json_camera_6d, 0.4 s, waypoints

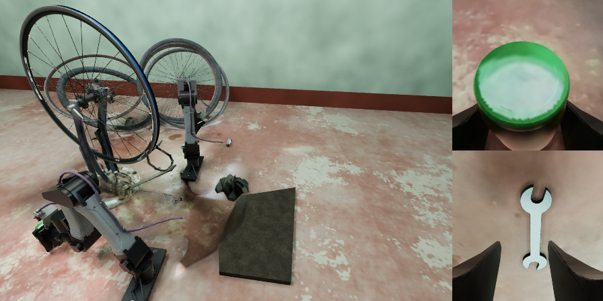R -216 -106 1576, 15 77 62, 66 39 -65, 46. L -691 331 950, -92 0 40, 34 -51 79, 61. Camera 817, 0 -84 -54
{"right": {"position": [-0.216, -0.106, 1.576], "rotation": [0.739, -0.505, 0.445, 0.656, 0.391, -0.646], "gripper": 0.046}, "left": {"position": [-0.691, 0.331, 0.950], "rotation": [-0.200, -0.862, -0.465, 0.341, -0.506, 0.792], "gripper": 0.061}}

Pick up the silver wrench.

{"right": {"position": [-0.220, -0.069, 1.571], "rotation": [0.732, -0.510, 0.452, 0.665, 0.390, -0.637], "gripper": 0.045}, "left": {"position": [-0.689, 0.333, 0.950], "rotation": [-0.205, -0.863, -0.461, 0.344, -0.504, 0.792], "gripper": 0.087}}
